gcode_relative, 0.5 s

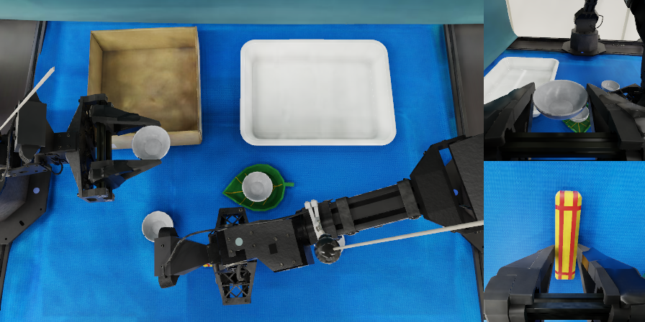R -120 15 16, -1 0 -100, 100 7 -1, 21. L 31 138 210, 11 -99 0, -99 -11 0, 53. Camera -167 5 798, 28 0 -96, 2 -100 0

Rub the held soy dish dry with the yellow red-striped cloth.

T1 G91 G1 X8.8 Y2.6 Z66.0 A13.1 B3.2 C-0.8 S0.0
T2 G91 G1 X0.0 Y0.0 Z0.0 A0.0 B0.0 C0.0 S12.7
